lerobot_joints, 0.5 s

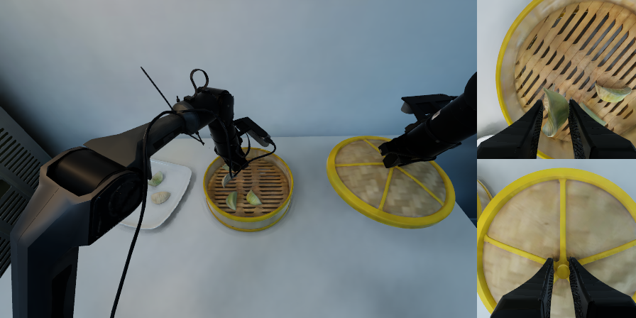R joints -6 85 -70 4 61 -13, 333 -316 194, 31 4 -95, 10 -100 -1, 18. L joints -28 126 -111 -5 68 27, 424 45 101, 15 -12 -98, -81 -58 -5, 28. Camera 17 15 549, 69 3 -73, -1 -100 -4
{"right_j1.pos": -6.4, "right_j2.pos": 85.0, "right_j3.pos": -69.5, "right_j4.pos": 4.1, "right_j5.pos": 61.2, "right_j6.pos": -13.3, "right_grip.pos": 18, "left_j1.pos": -28.2, "left_j2.pos": 126.2, "left_j3.pos": -110.8, "left_j4.pos": -4.8, "left_j5.pos": 67.6, "left_j6.pos": 27.3, "left_grip.pos": 28}

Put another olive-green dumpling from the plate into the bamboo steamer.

{"right_j1.pos": -6.4, "right_j2.pos": 85.0, "right_j3.pos": -69.5, "right_j4.pos": 4.1, "right_j5.pos": 61.2, "right_j6.pos": -13.3, "right_grip.pos": 0, "left_j1.pos": -32.1, "left_j2.pos": 136.7, "left_j3.pos": -117.3, "left_j4.pos": -5.6, "left_j5.pos": 65.1, "left_j6.pos": 17.6, "left_grip.pos": 0}
